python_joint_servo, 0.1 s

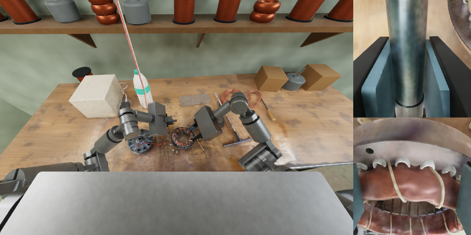R joints 137 -99 52 85 53 -102 -42, 362 -85 76, -11 54 -84, -98 -22 -1, 51. L joints -111 -100 152 -111 -5 91 21, 425 41 97, 38 -49 -78, -92 -11 -38, 13. Torso joints 229. Base. Head 0 54. Camera 77 1 633, 58 1 -82, 0 -100 -1
right.servo_j([2.389, -1.730, 0.909, 1.487, 0.923, -1.787, -0.733])
right.gripper.move(0.051)
left.servo_j([-1.938, -1.743, 2.661, -1.929, -0.088, 1.584, 0.367])
left.gripper.move(0.013)
torso.move(0.229)
base.move(0.000, 0.000, 0.000)
head.move(0.000, 0.948)

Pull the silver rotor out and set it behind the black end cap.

left.servo_j([-1.921, -1.735, 2.665, -1.914, -0.078, 1.557, 0.373])
left.gripper.move(0.000)
base.move(0.000, 0.000, 0.001)
